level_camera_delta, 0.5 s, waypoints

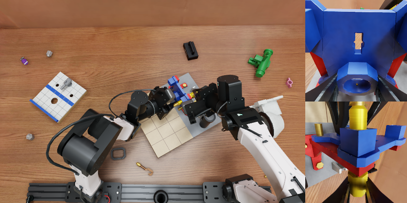R 158 729 310, -38 70 60, -36 -71 60, 20. L 83 789 317, 84 27 48, 49 1 -87, 44. Camera 888, 0 93 36, 100 0 0

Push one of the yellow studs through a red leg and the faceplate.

R483502487498498503480 L500500500500500500456
